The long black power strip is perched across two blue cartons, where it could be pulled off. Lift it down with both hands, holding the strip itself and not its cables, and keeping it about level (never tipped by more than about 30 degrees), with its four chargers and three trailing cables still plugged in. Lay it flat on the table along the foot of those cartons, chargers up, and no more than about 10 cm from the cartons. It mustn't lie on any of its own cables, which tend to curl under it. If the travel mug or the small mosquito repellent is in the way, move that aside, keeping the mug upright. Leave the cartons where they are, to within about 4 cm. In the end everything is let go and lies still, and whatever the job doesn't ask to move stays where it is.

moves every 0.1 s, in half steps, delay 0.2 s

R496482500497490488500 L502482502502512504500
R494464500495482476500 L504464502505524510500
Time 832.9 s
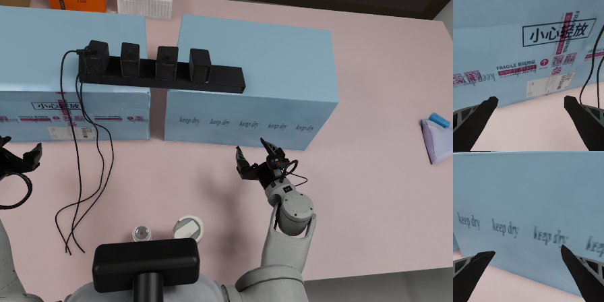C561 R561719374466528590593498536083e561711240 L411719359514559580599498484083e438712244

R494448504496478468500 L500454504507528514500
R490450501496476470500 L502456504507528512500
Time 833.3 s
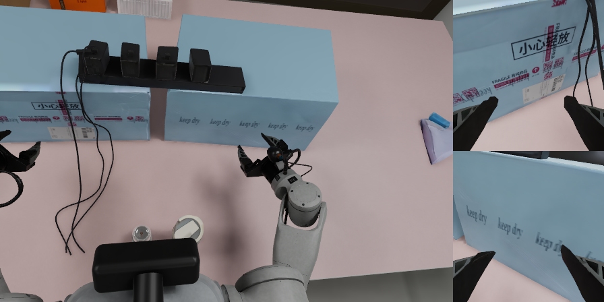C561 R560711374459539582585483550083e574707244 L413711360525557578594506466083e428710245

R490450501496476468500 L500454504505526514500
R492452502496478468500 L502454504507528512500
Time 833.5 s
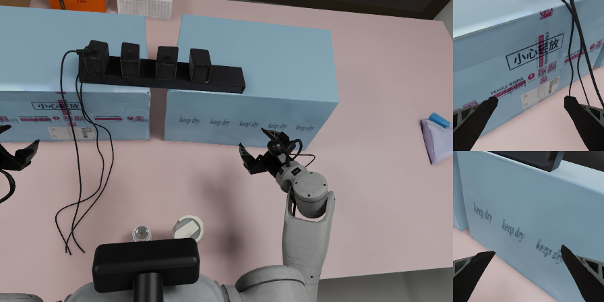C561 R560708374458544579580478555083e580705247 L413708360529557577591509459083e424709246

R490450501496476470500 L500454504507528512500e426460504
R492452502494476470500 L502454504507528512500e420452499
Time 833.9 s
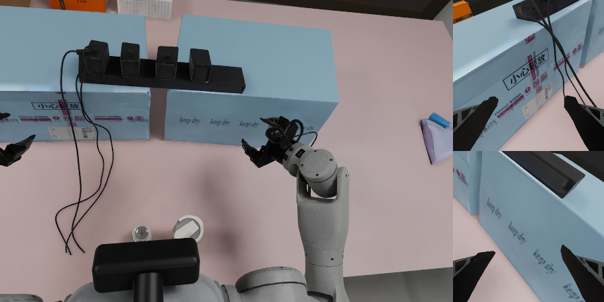C561 R557697374456559568560463571083e597694258 L414698361541555573578521441083e410701248

R496454504496478470500 L500454504505528512500
R496454504494478470500 L502454506507528512500e437440512
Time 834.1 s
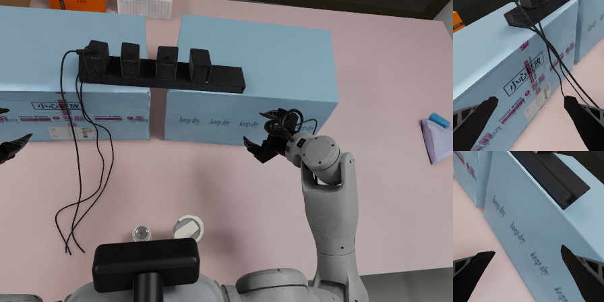C561 R557694374457563564552459575083e602688263 L415695360544556570572524435083e406698249

R496454506494478470500 L502452508507526512500e435432508
R495456510494480470500 L498462506503526516500
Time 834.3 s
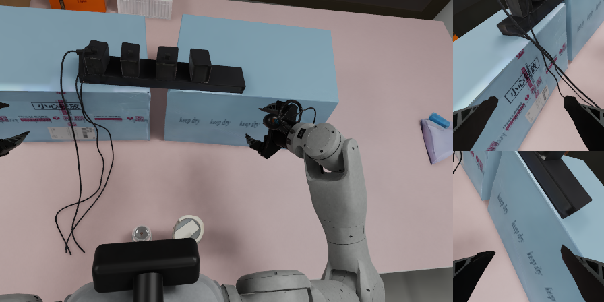C561 R556688374460571558538455581083e607678270 L416689361551556566562530427083e399692252

R489460519492482471500e514408569 L505464518501526512500
R484462527488482471500e493422584 L508466533502522508500
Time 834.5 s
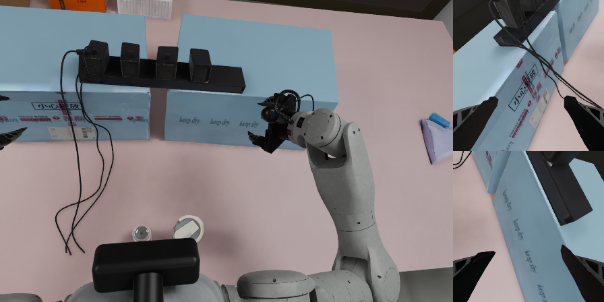C561 R555684374463577553527454585083e610670276 L416686361554558561553533422083e394686254

R484466539484486471500 L515472551498520504500e472432561
R471466550483488475500 L520478565494518502500e480428575
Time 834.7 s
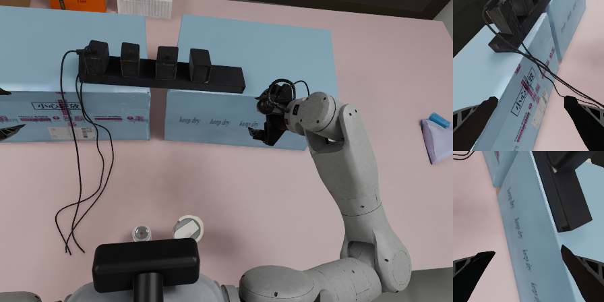C561 R554682376467581548519456588083e610664282 L417684363556560557547534419083e392683258

R478478535491492487500 L504486542496508504500
R488484537489498485500e477418549 L511484545496508502500
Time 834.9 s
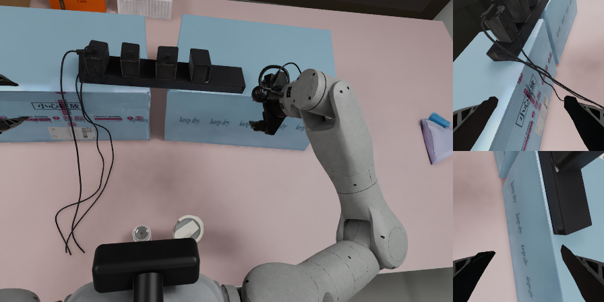C561 R550679380473588539509461592083e606656293 L419683370560562550539532414083e390676265

R477490547481496483500e454400565 L521494559492510502500
R479486551485496481500 L525490560494510500500e516454571
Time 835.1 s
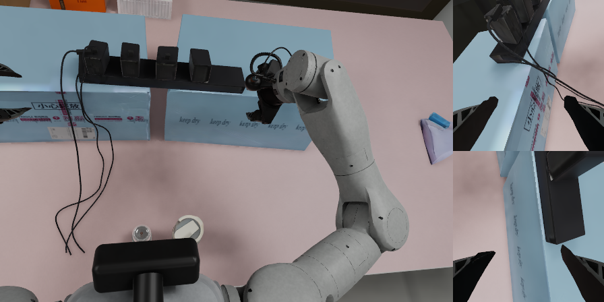C561 R550678383476590537506463593083e604651298 L419681373561563549538532413083e390673270

R483486553485500481500 L525484560494510498500e518446571
R479492551481500483500 L513490561492508500500
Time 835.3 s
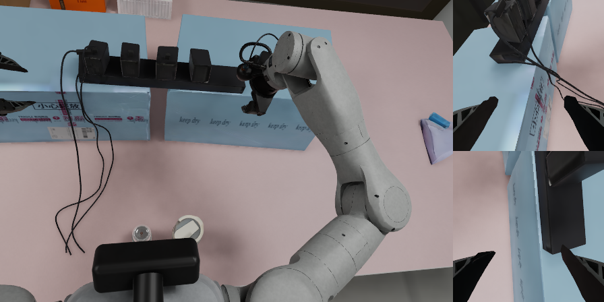C561 R546677389482594530501470595083e598640306 L423682380563564543533528410083e392669279

R481488549483498481500 L521488557494508500500
R498490532491502489500 L516488535496506500500
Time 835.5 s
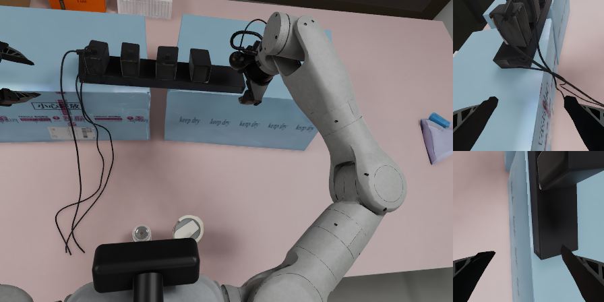C561 R542677393487597522499478597083e590632312 L424682386564566539531525408083e395664286

R500494526494502492500 L514490529496506500500e516458533
R495498524492500492500 L508494529
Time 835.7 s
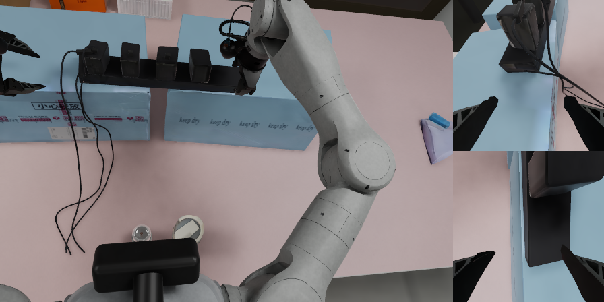C561 R541675397491598518497481598083e582626315 L426681390565566537529523407083e398660292

R489496523491500489500 L508494529498504500500
R497494522492502492500 L509494525
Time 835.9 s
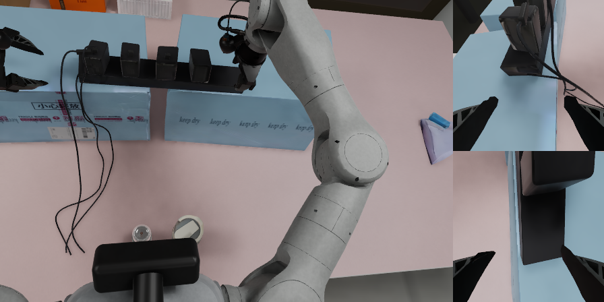C561 R540676399493599515496485599083e576623318 L426681392566567535527522406083e400656295

R503494520496502492500 L509494519496502500500
R503496514498500494500 L507494514
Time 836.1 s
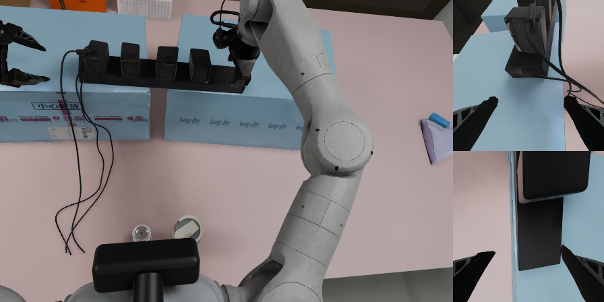C561 R538675401496599512496488599083e569620319 L427681395567567534526521406083e403653298

R501498512496500496500 L503496512498502502500
R499498512496502496500 L505496512
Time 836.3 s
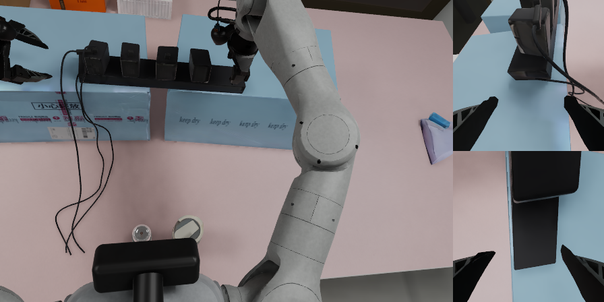C561 R538675402498599511495489599083e564618320 L427681397567567532526520405083e405650300

R505496514498502492500 L505496512498504500500
R505496512498500494500 L507496512e535456526
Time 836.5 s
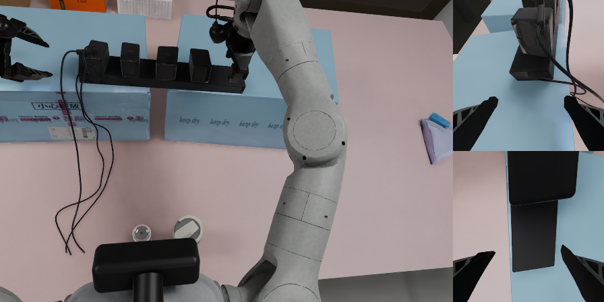C561 R537675403498600509495491599083e559617321 L428681398567568532525519405083e407647303

R510496509 L498498508
R512496507 L500496502
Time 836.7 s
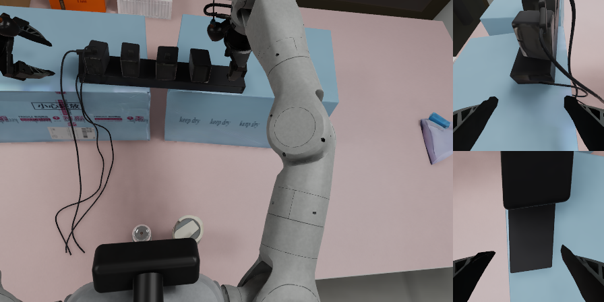C561 R537675404498600508494492600083e555617322 L429681398568567530524519405083e409645304

R506498502
hold
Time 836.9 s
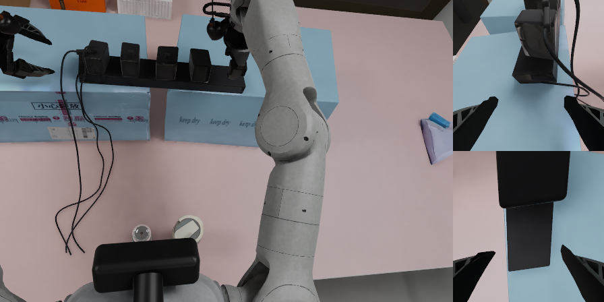C561 R537675404500600508495492600083e552617322 L429681399567567530524519405083e411643305

hold
hold
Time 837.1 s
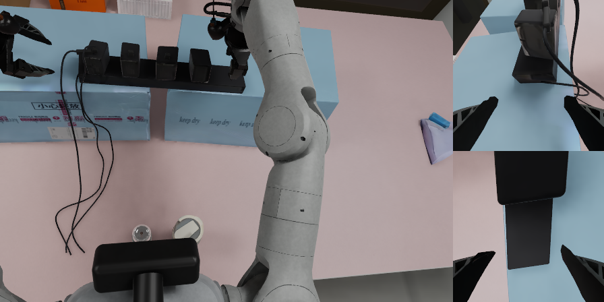C561 R538675404500600508495492600083e552617322 L428681399567567530524519405083e410643305

R502522502 L524512505498502500500
R506546502498500500500 L547524511496502500500
R506552500 L559530511494504500500
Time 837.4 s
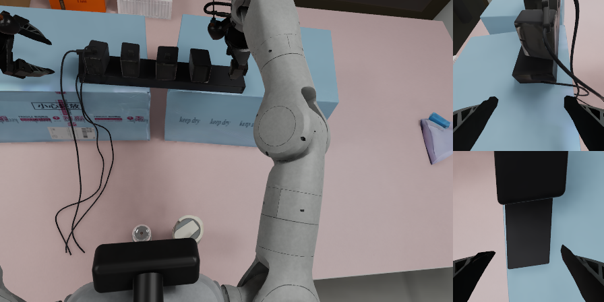C561 R538676405501600509495491599083e552617322 L429681399567567530524519405083e411643306

R504544500 L550530507496506502500
R502528500 L536522506
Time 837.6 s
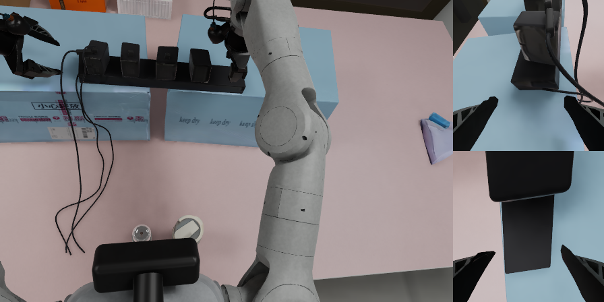C561 R539680405501600508495492600083e553618322 L434683401568568529523517404083e413644307

R502526498 L526520503
R500526500 L522522501498502500500
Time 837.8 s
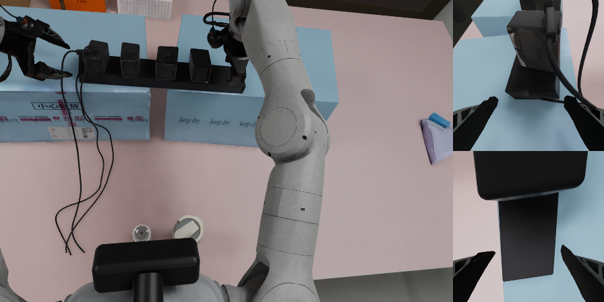C561 R539683405501600508495492600083e553619323 L439685401568568527522516404083e415644308

R500524500e492504502 L518520501e516500509
R498518500e490502501 L516516501
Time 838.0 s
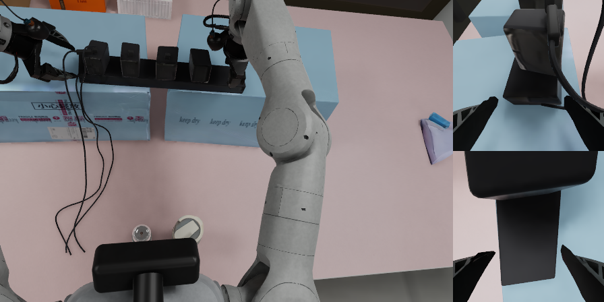C561 R539686405501600508495492600083e554620323 L441688402568568526521516404083e416646308

R506510500 L510512501
R502508500 L510510501498502500500e516498509
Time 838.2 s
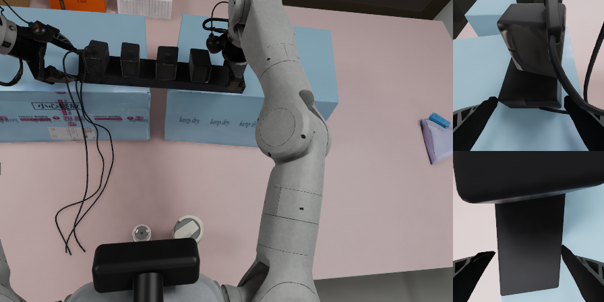C561 R538688405500600507495493600083e554620323 L443689402568568526521515403083e416646308

R502510500 L510512501e519496511
R502510500 L512506503
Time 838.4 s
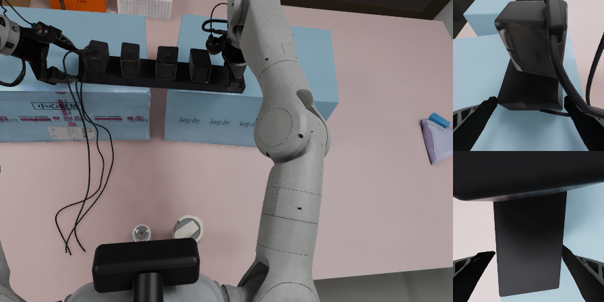C561 R539689405500600507495493600083e553620323 L443690402568569526521515403083e416646309

R500512500 L508504502
R500512500 L510504503
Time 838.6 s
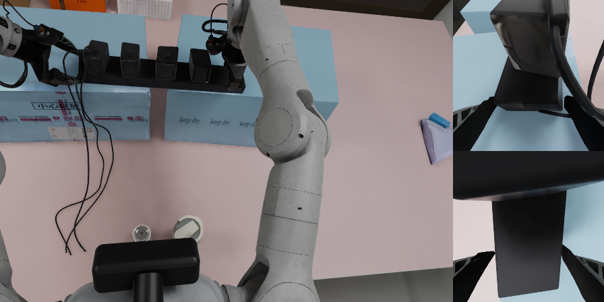C561 R539689406500600508495492600083e553620323 L444691402568569525520514403083e418646310

R502508500500500500460 L506504502500500500460
R502504500500500500460 L504504502500500500460
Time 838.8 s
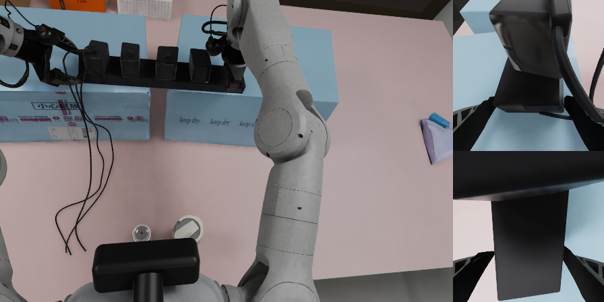C561 R539690406501600507495493600083e553621323 L445692402568569525520515403083e418646310

R500504498498500500460 L504502502500500500460
R500502498498500500460 L504502502500500500460
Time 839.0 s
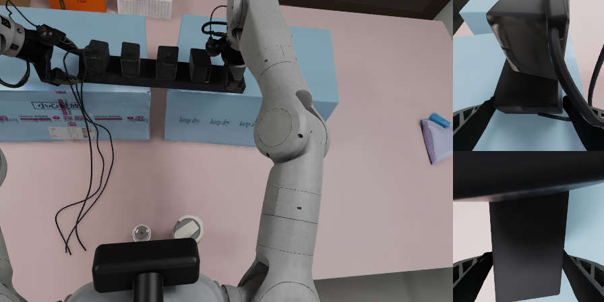C561 R539691406500600508495492600072e553621323 L445692402568569524520515403079e419646310

R502502498498500500460 L504502502500500500460
L504502502
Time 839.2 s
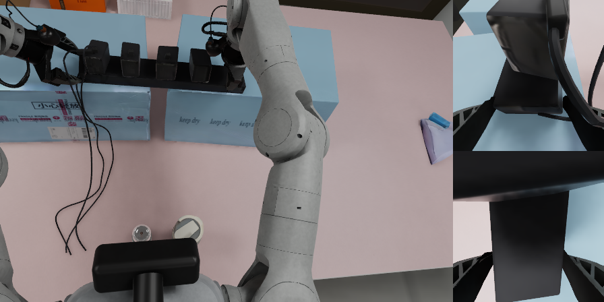C561 R539691406500600507495493600072e553621323 L445692402568569524520514403079e419646310

L504502502
L504502502
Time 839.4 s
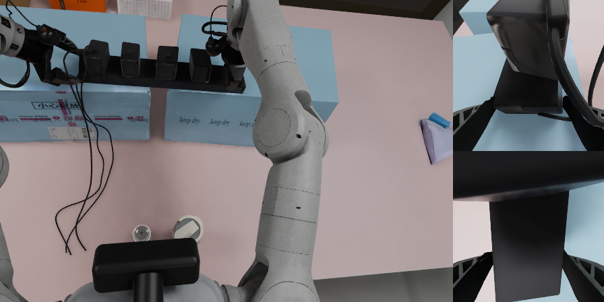C561 R539691406500600507494493600072e553621323 L445692402568569524520514403079e419646310

L504502502
L504502502
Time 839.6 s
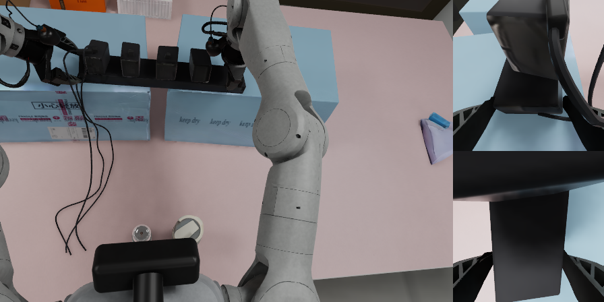C561 R539691406500600507494493600072e553621323 L445692402568569524520514403079e419646310

L504502502
L504502502
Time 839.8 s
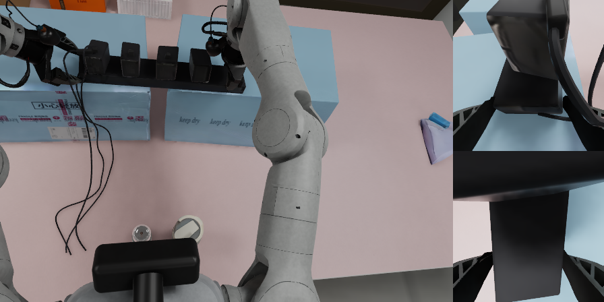C561 R539691406500600507494493600072e553622323 L445692402568569524520514403079e419646310

L504502502
L504502502
L504502502
L504502502
L504502502
L504502502
R501478488 L505480490
R501456476 L505456478
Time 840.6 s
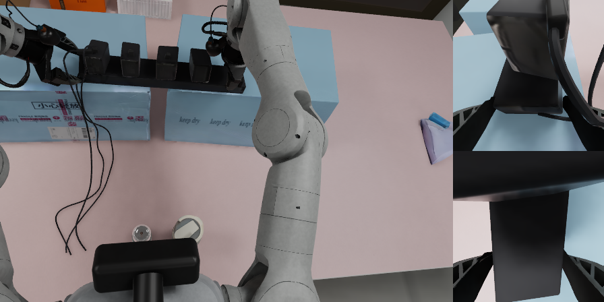C561 R539691406500600507494493600072e553621323 L445692402568569524520514403079e419646310

R507460456 L509462456
R511470445502500502490 L513474445500500498460
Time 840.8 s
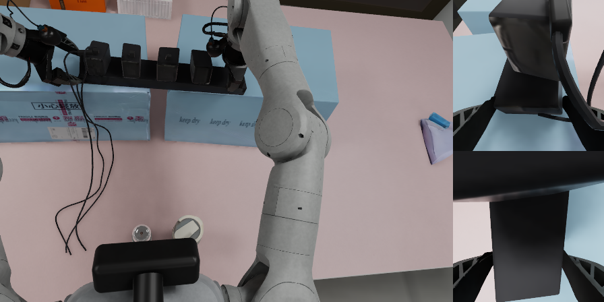C561 R540690403501600505495495600071e555619322 L446690401568570523520513403077e415646308

R512482437 L516486437498502500460
R512486439500500502490 L516488439498502500460
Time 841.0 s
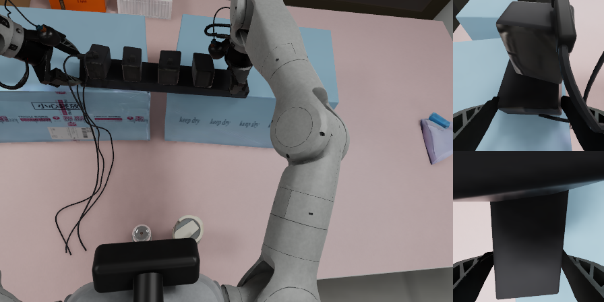C561 R541687398501600505495495600071e560613319 L447687396568570523520513403075e407648302

R514486437500500502490 L518488437
R514488437500500502490 L520492435498502500490
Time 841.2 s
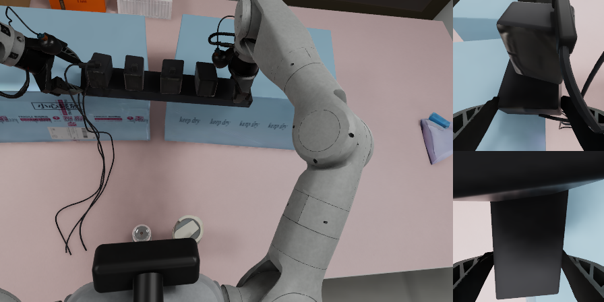C561 R543687391501600503496497600071e567608315 L449687389568571521520511403075e400649297

R506488458 L511492455
R510492461500500502490 L515494457e472492464
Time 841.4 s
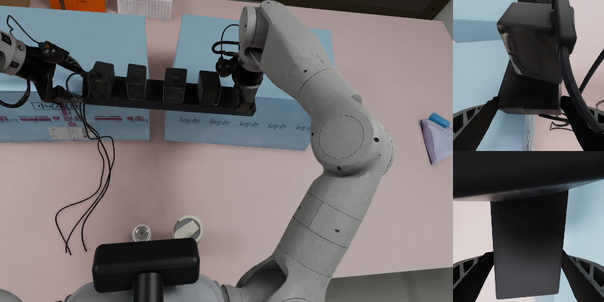C561 R545687384501600502496498600071e572604311 L451687383568571520519510402075e396650292

R517498451 L523498449500500498490e470494460
R519502443500500504490 L525500443498500500490
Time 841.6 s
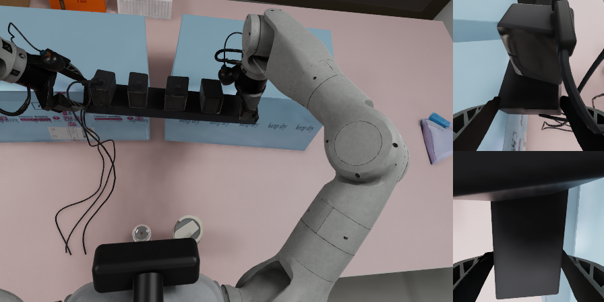C561 R547687378501600500496500600071e577602307 L453687377568571519519509402074e392650287

R526516463 L532518464
R535532482 L541536480
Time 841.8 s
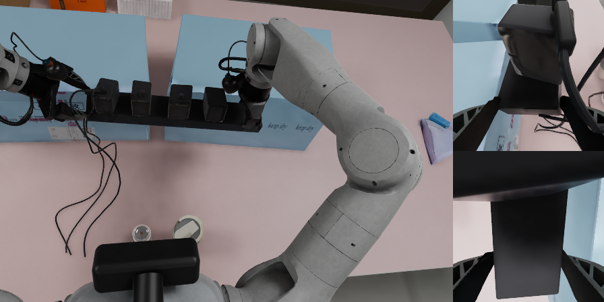C561 R549688373500600499496501600071e580601304 L455688372568571518518508402073e390650284

R535536488 L541538486500500500490
R532538496 L538542494
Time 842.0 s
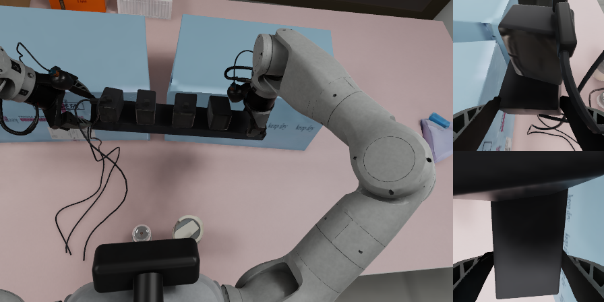C561 R554693369500600499496501600070e586602301 L460692368567572518518508402073e389651282

R536544506 L542548504
R540552508 L546554505
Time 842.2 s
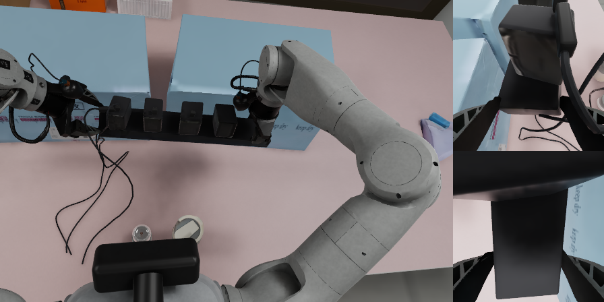C561 R557696368500600499496501600070e588603300 L463695367567572518518507402073e389653282

R526532507 L532534504
R526530507 L532532506
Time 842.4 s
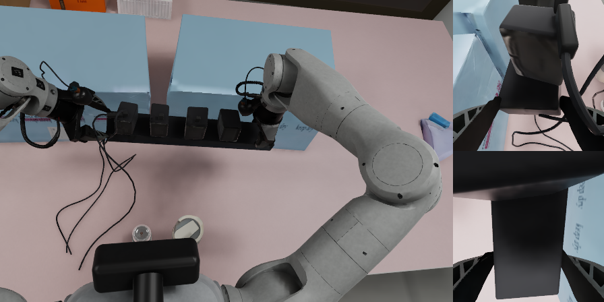C561 R561701368500600499496501600070e590606300 L467701367567572518518507402072e390655283

R531540514 L539540510
R540552508 L548552507e525540515
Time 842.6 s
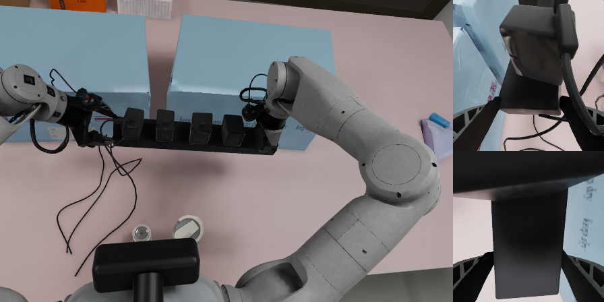C561 R565706368500600499496501600070e591608301 L471706367567572518518507402072e392658284

R526532507 L532532506e517532511
R527530510 L534530506
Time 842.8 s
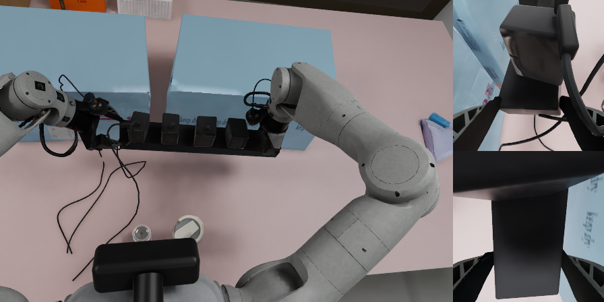C561 R569713368499600499496501600070e593611301 L475712367567572517518507402072e393660286

R533540516 L539540510
R541552512e518540507 L550552507
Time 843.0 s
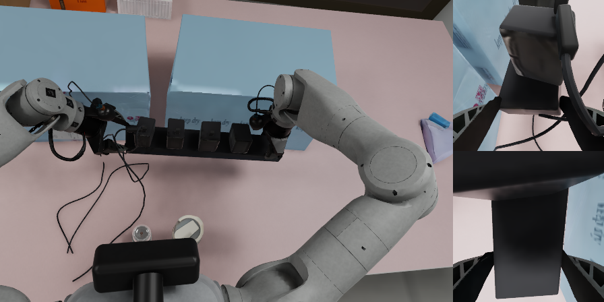C561 R572716368499600499496501600070e594613302 L478716367567572517518507402072e395664287

R525532509e514530503 L532534506
R523530511 L532530508
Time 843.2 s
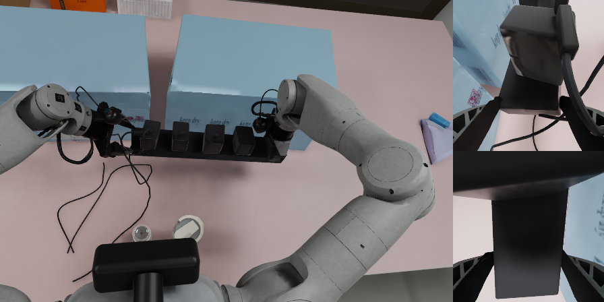C561 R577722368500600499496501600070e595616302 L483722367567572517518507402072e397666288

R531538516 L537540512
R541550512 L550552509
